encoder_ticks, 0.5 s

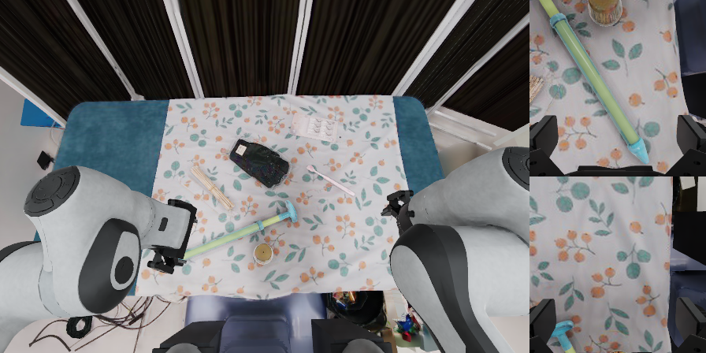R joints 1 -40 -1 -154 0 112 45, 321 -252 292, -5 1 -100, -100 1 5, 85. L joints -8 -36 7 -158 -11 119 59, 323 199 251, -6 -23 -97, -98 19 1, 85. Camera 242 34 859, 36 -2 -93, -2 -100 2
2055,1593,2039,293,2045,3320,2566,85,1960,1641,2127,245,1926,3406,2724,85

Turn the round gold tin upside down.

2055,1593,2039,293,2045,3320,2566,85,1780,1943,2260,320,1657,3429,3110,85
